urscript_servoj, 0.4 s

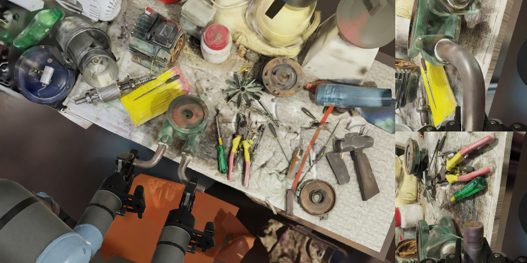R joints -16 -108 -156 23 42 140, 417 -63 85, 80 10 -59, -57 -12 -81, 26. L joints -105 -124 -154 58 105 66, 416 128 60, 79 6 -61, -58 -25 -77, 23. Camera 391 -88 1278, 14 7 -99, 43 -90 0
servoj([-0.2814, -1.8896, -2.7168, 0.4018, 0.7336, 2.4474]) # right
rq_move(180) # right
servoj([-1.8308, -2.1556, -2.6874, 1.0163, 1.8385, 1.1483]) # left
rq_move(189) # left

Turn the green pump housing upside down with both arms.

servoj([-0.2550, -1.9943, -2.7344, 0.4864, 0.7031, 2.4859]) # right
rq_move(255) # right
servoj([-1.8447, -2.2583, -2.6835, 1.1147, 1.8595, 1.1405]) # left
rq_move(255) # left
